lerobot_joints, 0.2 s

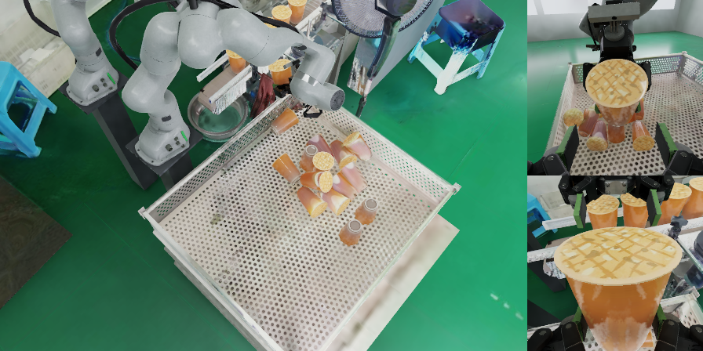R joints -73 24 22 -118 35 99 -144, 399 -456 156, 20 82 -54, 97 -24 0, 68. L joints -25 34 -15 -109 -97 119 143, 422 -370 201, -24 -96 -18, -97 24 1, 88. Camera -459 -1096 1399, 36 30 -88, 65 -76 0
{"right_j1.pos": -72.7, "right_j2.pos": 24.4, "right_j3.pos": 21.8, "right_j4.pos": -117.7, "right_j5.pos": 35.0, "right_j6.pos": 99.1, "right_j7.pos": -144.0, "right_grip.pos": 78, "left_j1.pos": -25.1, "left_j2.pos": 33.5, "left_j3.pos": -14.6, "left_j4.pos": -108.6, "left_j5.pos": -97.1, "left_j6.pos": 119.4, "left_j7.pos": 142.8, "left_grip.pos": 100}

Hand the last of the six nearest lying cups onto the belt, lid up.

{"right_j1.pos": -72.5, "right_j2.pos": 24.5, "right_j3.pos": 21.7, "right_j4.pos": -117.6, "right_j5.pos": 35.0, "right_j6.pos": 99.1, "right_j7.pos": -143.7, "right_grip.pos": 31, "left_j1.pos": -25.9, "left_j2.pos": 34.7, "left_j3.pos": -15.3, "left_j4.pos": -107.2, "left_j5.pos": -97.5, "left_j6.pos": 120.6, "left_j7.pos": 142.7, "left_grip.pos": 100}
